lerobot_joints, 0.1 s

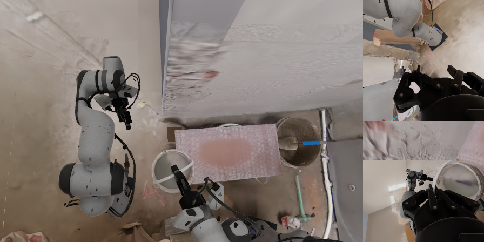R joints 59 7 25 -78 -45 124 -39, 207 235 763, 61 56 -56, -41 -39 -83, 10. L joints -20 2 35 -115 -12 67 55, 331 504 428, -68 -37 -63, 34 60 -72, 89. Camera 213 334 1624, 19 -7 -98, 31 -94 13
{"right_j1.pos": 59.3, "right_j2.pos": 7.3, "right_j3.pos": 25.2, "right_j4.pos": -78.1, "right_j5.pos": -44.5, "right_j6.pos": 124.4, "right_j7.pos": -38.6, "right_grip.pos": 11, "left_j1.pos": -19.6, "left_j2.pos": 2.4, "left_j3.pos": 34.8, "left_j4.pos": -114.8, "left_j5.pos": -12.3, "left_j6.pos": 66.7, "left_j7.pos": 55.3, "left_grip.pos": 100}

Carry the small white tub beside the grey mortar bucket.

{"right_j1.pos": 56.7, "right_j2.pos": 0.6, "right_j3.pos": 22.8, "right_j4.pos": -83.1, "right_j5.pos": -45.2, "right_j6.pos": 124.4, "right_j7.pos": -35.5, "right_grip.pos": 0, "left_j1.pos": -19.6, "left_j2.pos": 2.4, "left_j3.pos": 34.8, "left_j4.pos": -114.8, "left_j5.pos": -12.3, "left_j6.pos": 66.7, "left_j7.pos": 55.3, "left_grip.pos": 100}
